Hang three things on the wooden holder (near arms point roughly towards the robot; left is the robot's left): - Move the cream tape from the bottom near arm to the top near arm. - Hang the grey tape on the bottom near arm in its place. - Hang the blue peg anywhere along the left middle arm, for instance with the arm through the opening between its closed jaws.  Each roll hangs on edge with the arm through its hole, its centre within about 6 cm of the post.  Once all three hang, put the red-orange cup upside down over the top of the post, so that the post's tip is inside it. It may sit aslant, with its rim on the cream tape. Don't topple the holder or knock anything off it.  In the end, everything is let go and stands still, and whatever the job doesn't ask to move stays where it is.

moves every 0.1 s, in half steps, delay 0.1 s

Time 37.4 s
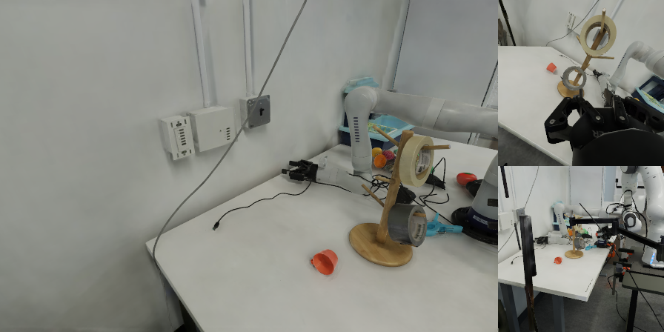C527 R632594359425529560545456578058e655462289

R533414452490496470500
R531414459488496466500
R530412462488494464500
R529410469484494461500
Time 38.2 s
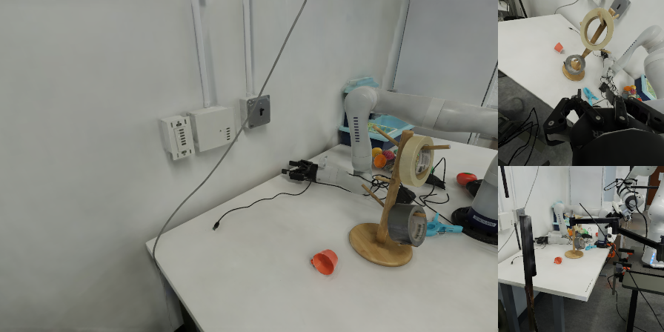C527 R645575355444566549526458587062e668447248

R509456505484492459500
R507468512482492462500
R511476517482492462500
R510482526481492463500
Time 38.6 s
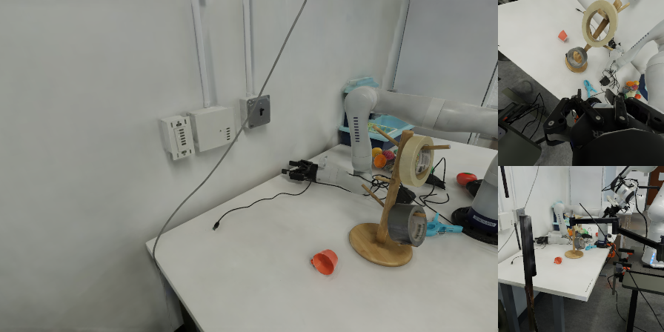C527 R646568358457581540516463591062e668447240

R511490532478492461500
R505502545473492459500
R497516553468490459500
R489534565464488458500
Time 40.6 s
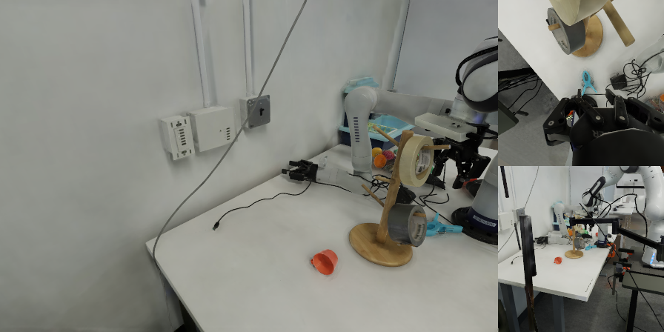C527 R631597393499600500483500599062e651467294

R498582505493478509500
R498586501494478511500
R501588497494478513500
R503572497494482513500e529540540
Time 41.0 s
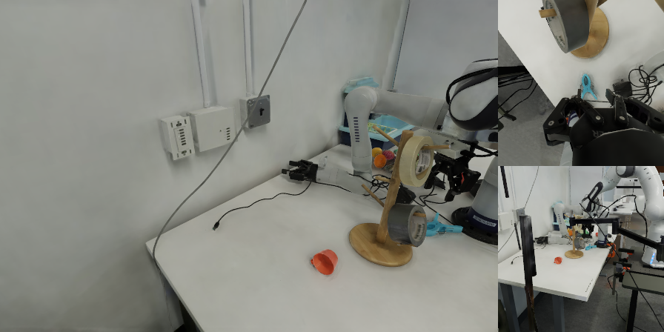C527 R630608394496600499476500597062e650473301

R504564494496484510500e531536535
R506554493496484510500
R508546493497484510500
R507542491497484508500
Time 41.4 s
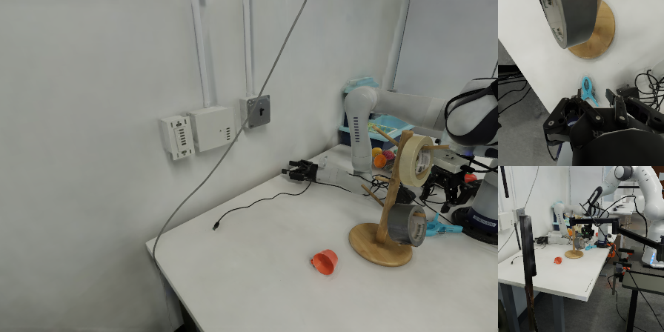C527 R630617394492600498472500596062e652478305

R504538490496486506500
R503526490496488506500
R503524490496488506500
R503522490495488504500
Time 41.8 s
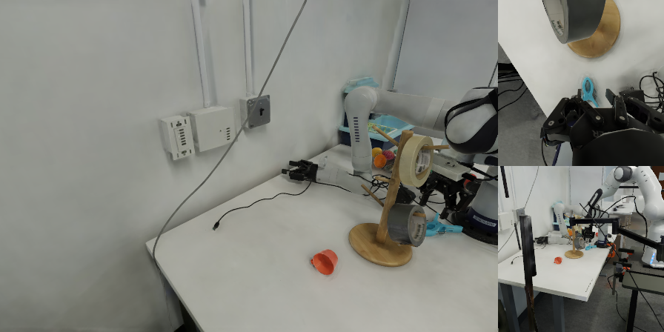C527 R630622394490600498470499595062e654481307

R504524490495488504500
R504526490495488504500
R504524490497490503500
R505520491497490503500
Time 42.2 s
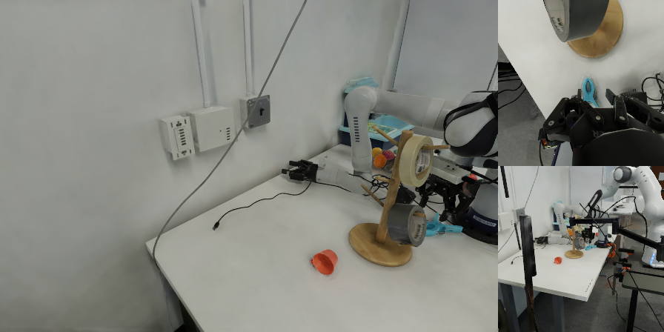C527 R630624394490599497469499595062e654482308

R505514491497490503500
R505510491495490504500
R505508491495490504500
R505506491495490504500
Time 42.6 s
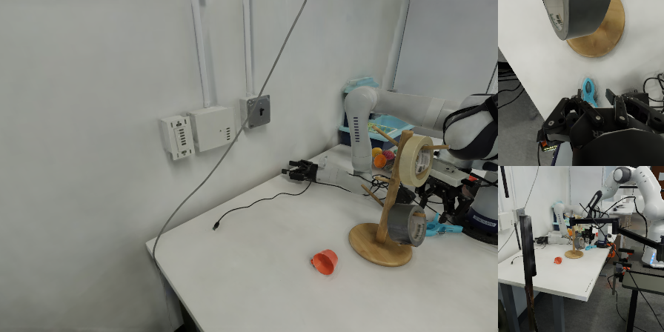C527 R630625394490599498468499595062e654483309

R506506489495490504500
R506508489495492504500
R506508487494492502500
R506508487494492502500
R504508488494492502500
R504506488494492502500
R504506488494492502500
R506508487494492502500
R506524487494492502500
R505540485494492502500
R505554485494492502500
R506562487497492503500
R505558491497492503500
R505552491497492503500
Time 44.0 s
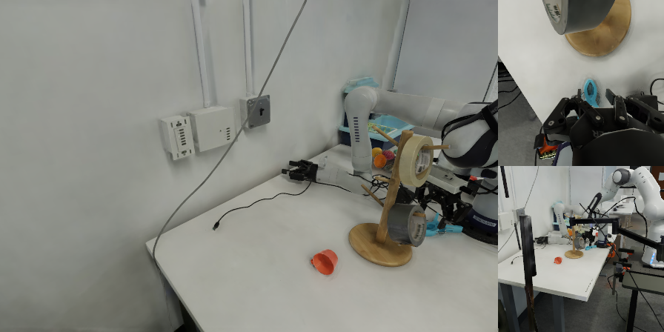C527 R630630393490599497469499595062e654485311

R504542494497492503500
R504536494497490503500
R504524494496490501500
R504516494496490501500
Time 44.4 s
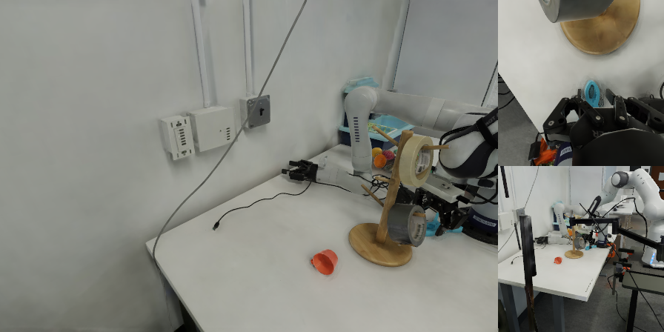C527 R630637393490599498469499595062e654490313

R504510494496490501460
R503508492496490501460
R504508490496490501460
R504508490494490502460
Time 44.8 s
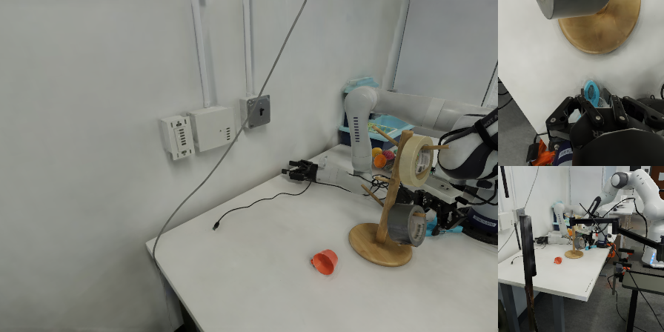C527 R630638394490599498469499595044e654490314

R504508490494490502462
R506510487494490502467
R506508487494490502467
R506508487494490502467
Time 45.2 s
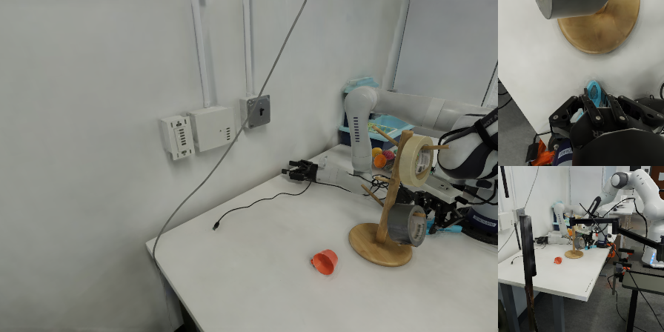C527 R630637394490599498469499595034e654491314

R506508487494490502490
R506508487494490502490
R506508487494490502490
R506508487494492502490
R505488481494492500490
R506466478495490498490
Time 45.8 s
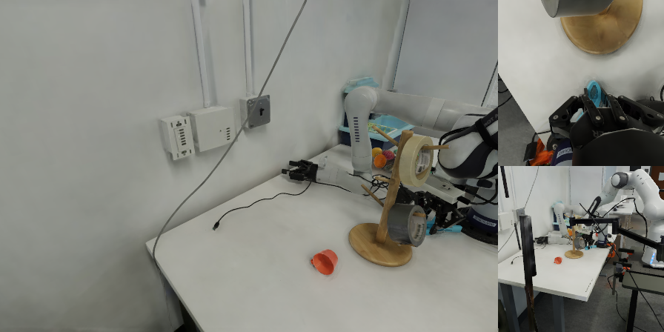C527 R630637393489599497466499594034e654490314

R507454452496482495490
R507444426497474493490
R508440406498470490490
R509440389500468489490
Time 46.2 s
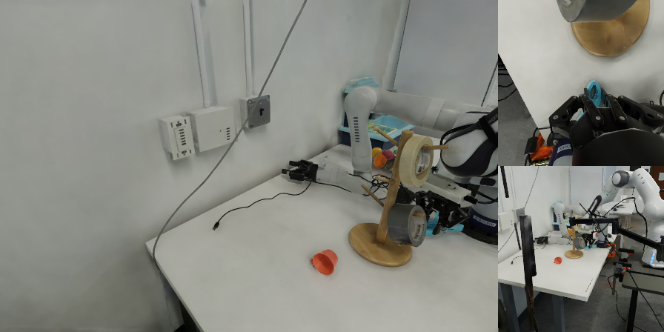C527 R630635390490599495458500591034e655487312

R508442380500466489490
R507444379502464488490
R508454406503474492490
R504456408505472491490
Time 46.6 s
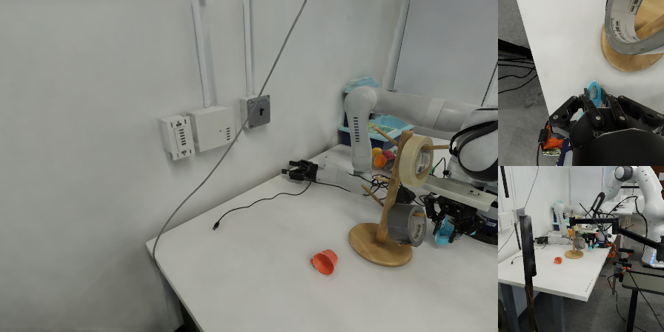C527 R630630376495600492444504583034e654479306

R503456406505468491490e480432435
R501456400505466491490
R497452396504462490490
R496450394504460490490
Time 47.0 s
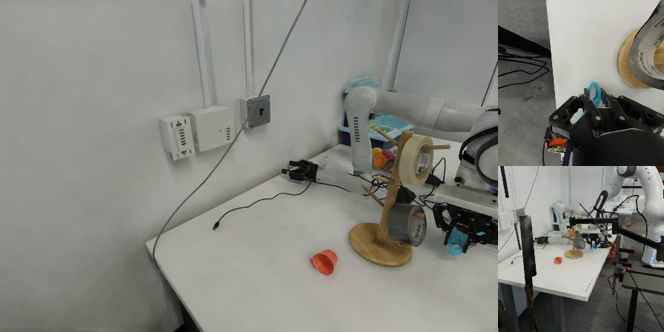C527 R629628364498600492432505573034e652472300

R499452406503464490490
R497450406503460490490
R492448406501456491490
R495454424501464491490
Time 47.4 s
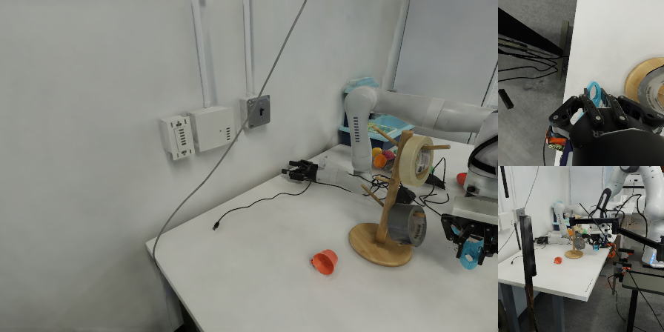C527 R627624353503600491421508561034e650467294

R488452421500462489490
R482448419497458488490
R475444415494452485490
R469440418491448484490
